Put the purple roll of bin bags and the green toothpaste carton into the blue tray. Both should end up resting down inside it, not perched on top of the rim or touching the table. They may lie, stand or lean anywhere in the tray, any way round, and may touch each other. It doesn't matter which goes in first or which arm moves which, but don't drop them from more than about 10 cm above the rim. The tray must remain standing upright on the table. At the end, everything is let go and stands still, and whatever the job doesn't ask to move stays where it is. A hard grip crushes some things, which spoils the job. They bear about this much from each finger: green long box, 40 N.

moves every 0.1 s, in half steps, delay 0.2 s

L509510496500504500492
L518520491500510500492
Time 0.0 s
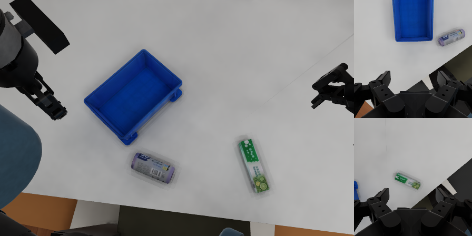C570 R565615287500600498565499424085 L436616300498600499570501428085

L543550478500526500492
L560572467500540500500
L581596456499560498500
L587602453499572498500
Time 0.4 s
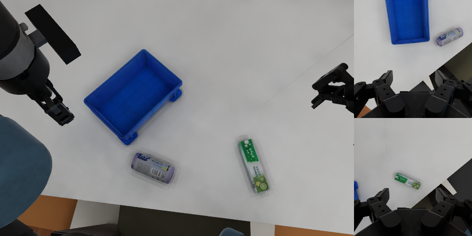C570 R565615287500600498565499424085 L441621298498600499563501422077

L592608451499582498500
L592608451499584498500
L592610449499584498500
L590610450499582498500
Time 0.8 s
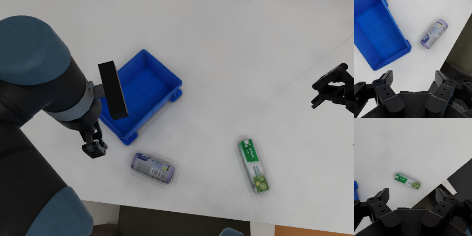C570 R565615287500600498565499424085 L457639290499600500523500403077

L584604452500570500500
L577596455498558501500
L553570467499538503500
L534550477498524501500
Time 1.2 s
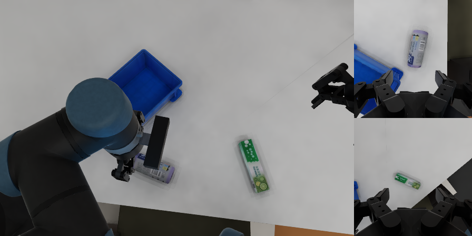C570 R565615287500600498565499424085 L473657282501600501475501403077

L511524489500508500500
L502514495
L495506498
L497504497
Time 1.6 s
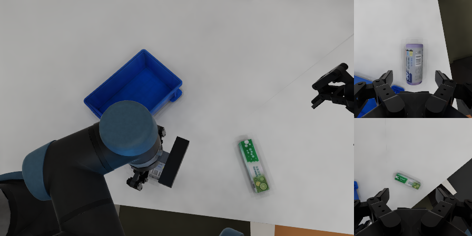C570 R565615287500600498565499424085 L480664278501600500462501408077

L497504497
L497504497
L496504500
L496504500
L495504498
L497504497
L497504497
L497504499
L496504500
L496504500
L497504499
L497504497
L497504497
L495504498
L496504500
L496504500
L497504499
L497502497
L497502497
L497502499
L497504499
L497504499
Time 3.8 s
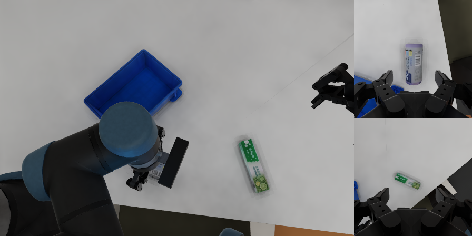C570 R565615287500600498565499424085 L480665278501600500462501407077

L497504499
L497504499
L496518500
L493532499
L493566499
L493590499
L493592499
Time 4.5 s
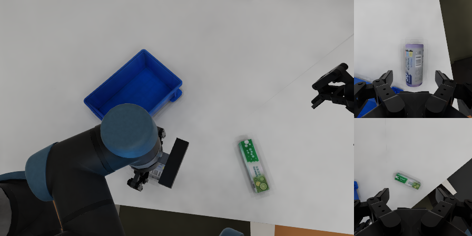C570 R565615287500600498565499424085 L480668278501600500462501407077

L493574499
L493550499
L493542499
L493524499
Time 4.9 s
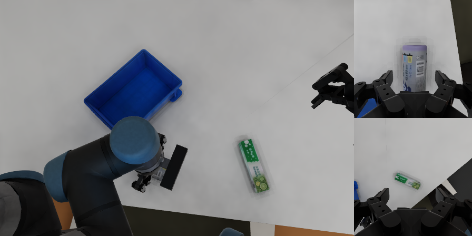C570 R565615287500600498565499424085 L480682279501600500462501407077

L493514499
L493504499
L495504498
L494504496
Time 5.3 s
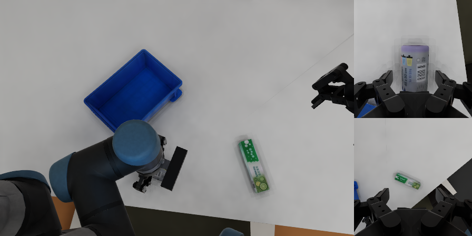C570 R565615287500600498565499424085 L480685279501600500462501407077

L494504496
L495504498
L495502498
L495502498
L495502498
L495504498
L495504498
L495504498
L495504498
L495504498
L496502500
hold
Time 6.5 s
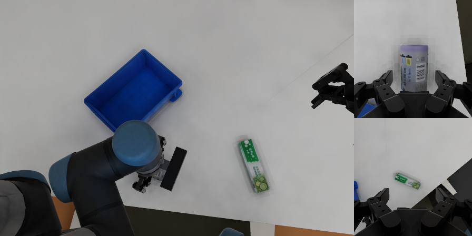C570 R565615287500600498565499424085 L479685278501600500462501407077

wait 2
L499504498501502502460
L499508498501502502460
L499506498500502500460
L498504501500500500464
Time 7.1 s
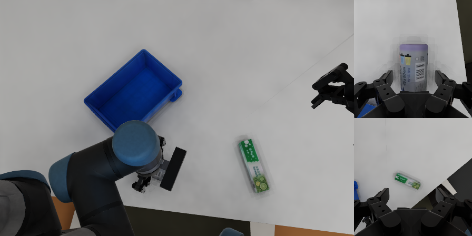C570 R565615287500600498565499424085 L479686278500600500462500408068

L500500500500500500478
L500500500500500500480
L500500500500500500480
L500484500500500500480
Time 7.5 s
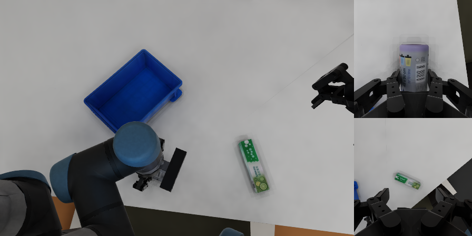C570 R565615287500600498565499424085 L479687278500600500461500408044

L500470500
L500426500
L503396501
L495364519499496498490
L487362538499494498490
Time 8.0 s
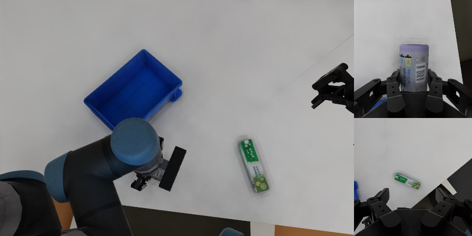C570 R565615287500600498565499424085 L478679278499600500461500408044

L465404582499490498490
L449448612502488499490
L434496638500484500490
L436504639502484499490
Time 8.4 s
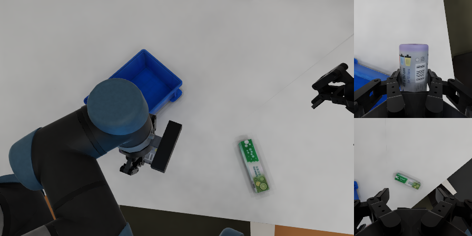C570 R565615287500600498565499424085 L474659287500600500465500406044

L439514631500486500490
L444510621502488499490
L459508588500492500490
L471504562
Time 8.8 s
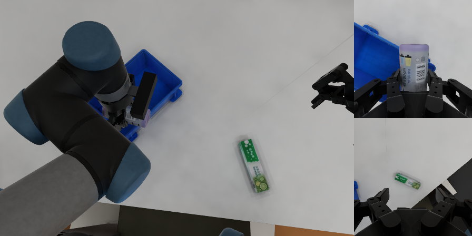C570 R565615287500600498565499424085 L463660311500600500474500403044

L490502528
L497498514
L503498503
L502498504
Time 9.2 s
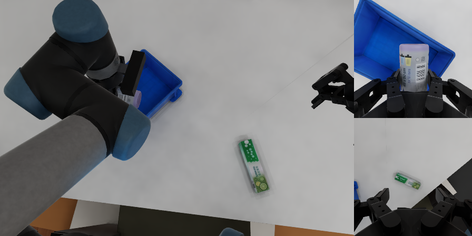C570 R565615287500600498565499424085 L458661321500600500477500403044

hold
hold
L503498501
L503498501
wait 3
L501516502
L499536503
L498574501
L497598499
L497598497
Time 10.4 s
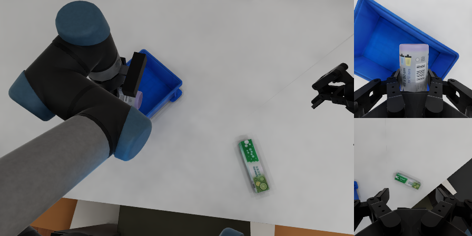C570 R565615287500600498565499424085 L458665321500600500477500403044

L497580497
L497556497
L497546497
L497528497498498501514
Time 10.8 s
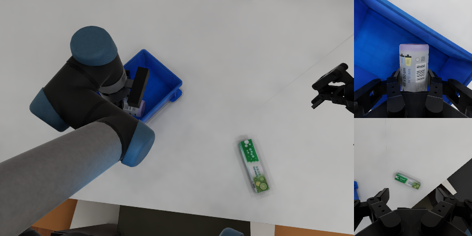C570 R565615287500600498565499424085 L458680322500600501477501403044

L497516497498498501511
L497506497500498500511
L499504498500500500506
L499502498
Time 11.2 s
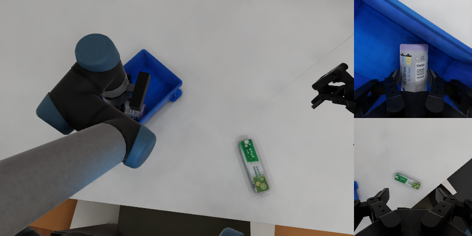C570 R565615287500600498565499424085 L458684321500600500477500403053

L499502498
hold
hold
hold
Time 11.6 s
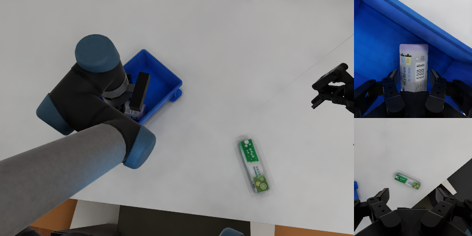C570 R565615287500600498565499424085 L458685321500600500477500403056

hold
R495516498498494501480 L499484498
R490532496494486502480 L499466498
R476572488487462505481 L499418498
R466600486479442507500 L500382500
R458622483472422510500 L494346496
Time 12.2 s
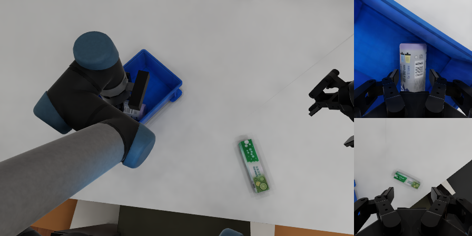C570 R564618287499600496569498428066 L458681321500600500477500403056

R459620484470418510500 L489338489
R461618484470414510500 L471338473
R461618484470414510500 L458344461
R461620484472418510500 L437358442
